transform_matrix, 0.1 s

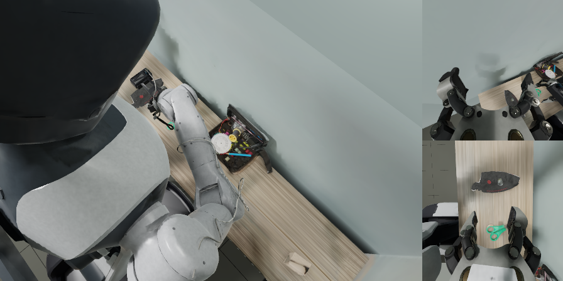R 261 229 111, 0 65 -76, 100 0 0, 69. L 353 448 356, 90 -37 -25, -38 -92 -1, 121. Camera 66 -265 994, 24 25 -94, 72 -69 0
right matrix: -0.004 1.000 0.002 0.261 0.764 0.001 0.645 0.229 0.645 0.004 -0.764 0.111; gripper: 0.069
left matrix: 0.231 -0.381 0.895 0.353 -0.107 -0.925 -0.366 0.448 0.967 -0.011 -0.255 0.356; gripper: 0.121

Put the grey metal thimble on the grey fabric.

done
